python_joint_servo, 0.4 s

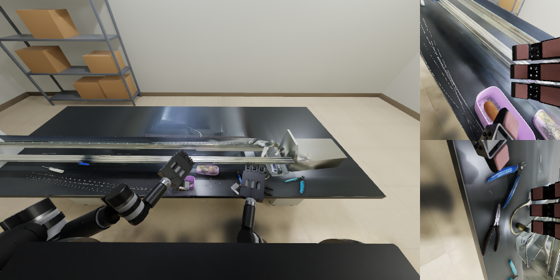R joints 98 -107 -106 -49 40 -55 -60, 526 -208 47, 79 45 -41, 46 -88 -8, 85, tips -31 89 164, 1 178 201, -4 202 176, -2 222 148. L joints 43 72 153 106 13 -53 160, 537 172 115, 22 -50 -84, -95 -30 -7, 38, tips -21 -99 156, -32 -137 154, -37 -157 130, -36 -175 102. Torso joints 25. Base. Camera 110 0 801, 71 0 -70, 0 -100 0
right.servo_j([1.719, -1.864, -1.846, -0.861, 0.698, -0.953, -1.043])
right.gripper.move(0.085)
right.move_thumb(-0.031, 0.089, 0.164)
right.move_index(0.001, 0.178, 0.201)
right.move_middle(-0.004, 0.202, 0.176)
right.move_ring(-0.002, 0.222, 0.148)
left.servo_j([0.744, 1.261, 2.667, 1.849, 0.229, -0.919, 2.788])
left.gripper.move(0.038)
left.move_thumb(-0.021, -0.099, 0.156)
left.move_index(-0.032, -0.137, 0.154)
left.move_middle(-0.037, -0.157, 0.130)
left.move_ring(-0.036, -0.175, 0.102)
torso.move(0.025)
base.move(0.000, 0.000, 0.000)

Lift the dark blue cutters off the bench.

right.servo_j([1.755, -1.908, -1.813, -0.772, 0.697, -1.040, -1.066])
right.gripper.move(0.074)
right.move_thumb(-0.030, 0.089, 0.163)
right.move_index(-0.010, 0.168, 0.192)
right.move_middle(-0.015, 0.192, 0.168)
right.move_ring(-0.013, 0.211, 0.139)
left.move_thumb(-0.021, -0.099, 0.157)
left.move_middle(-0.037, -0.157, 0.129)
